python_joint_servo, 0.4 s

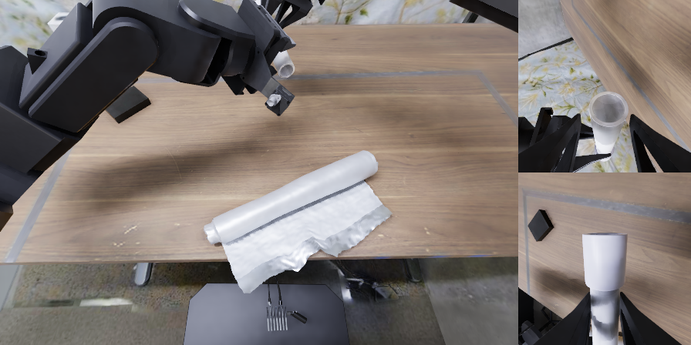R joints -86 16 79 -76 -110 -43 68, 656 15 190, 6 46 -89, 24 -87 -43, 26. L joints 58 -27 -51 116 -23 -62 -19, 571 -3 186, 61 -64 -47, -12 52 -85, 49. Torso joints 68. Base. Camera 219 25 412, 51 1 -86, 1 -100 0
right.servo_j([-1.501, 0.284, 1.372, -1.318, -1.927, -0.744, 1.187])
right.gripper.move(0.026)
left.servo_j([1.010, -0.475, -0.897, 2.017, -0.409, -1.089, -0.340])
left.gripper.move(0.049)
torso.move(0.068)
base.move(0.000, 0.000, 0.000)

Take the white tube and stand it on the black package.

right.gripper.move(0.016)
left.servo_j([1.011, -0.468, -0.906, 2.002, -0.419, -1.082, -0.334])
